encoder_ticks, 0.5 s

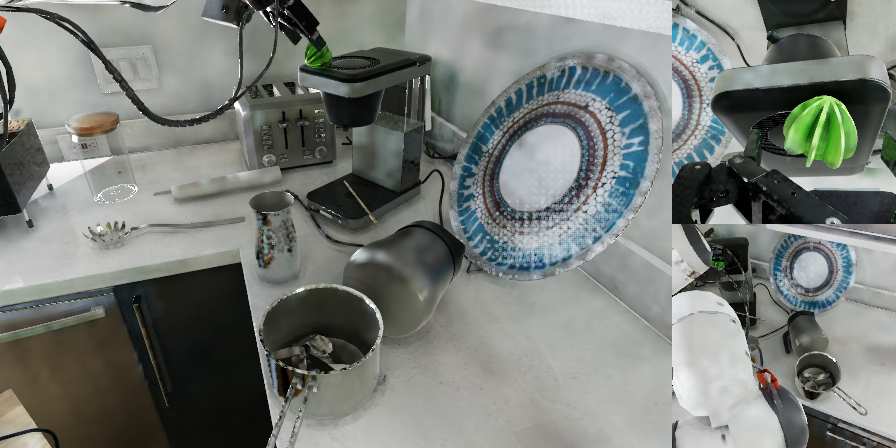R joints -6 17 19 -75 -29 125 36, 780 72 388, 60 -20 -77, 29 96 -2, 88. Camera 131 -556 550, 63 56 -53, 65 -76 -2
1983,2237,2265,1195,1718,3471,2456,88

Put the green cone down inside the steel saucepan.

1994,2299,2257,1247,1699,3484,2472,48
